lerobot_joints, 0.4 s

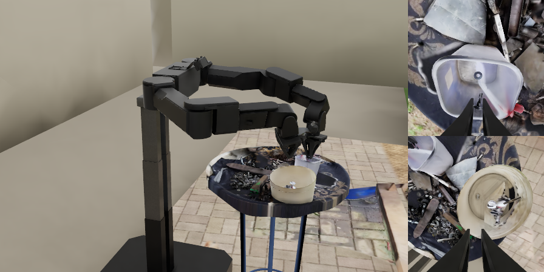R joints -91 48 93 -88 -107 -10 73, 615 -221 175, 7 33 -94, 46 -85 -26, 14. L joints 87 -2 -99 34 60 -76 -48, 669 11 86, -4 -11 -99, -93 36 0, 11. Torso joints 56. Base. Camera 797 -1736 790, -29 89 -34, 95 31 0
{"right_j1.pos": -91.0, "right_j2.pos": 48.3, "right_j3.pos": 92.9, "right_j4.pos": -87.9, "right_j5.pos": -106.6, "right_j6.pos": -10.4, "right_j7.pos": 72.6, "right_grip.pos": 14, "left_j1.pos": 86.5, "left_j2.pos": -1.6, "left_j3.pos": -98.6, "left_j4.pos": 34.0, "left_j5.pos": 60.0, "left_j6.pos": -76.5, "left_j7.pos": -47.5, "left_grip.pos": 11, "t1.pos": 55.8, "forward.pos": 0.0, "left.pos": 0.0, "turn_left.pos": 0.0}

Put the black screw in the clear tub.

{"right_j1.pos": -91.0, "right_j2.pos": 48.3, "right_j3.pos": 92.9, "right_j4.pos": -87.9, "right_j5.pos": -106.6, "right_j6.pos": -10.4, "right_j7.pos": 72.6, "right_grip.pos": 14, "left_j1.pos": 82.1, "left_j2.pos": -0.1, "left_j3.pos": -98.0, "left_j4.pos": 33.3, "left_j5.pos": 51.5, "left_j6.pos": -75.1, "left_j7.pos": -41.7, "left_grip.pos": 6, "t1.pos": 55.8, "forward.pos": 0.0, "left.pos": 0.0, "turn_left.pos": 0.0}
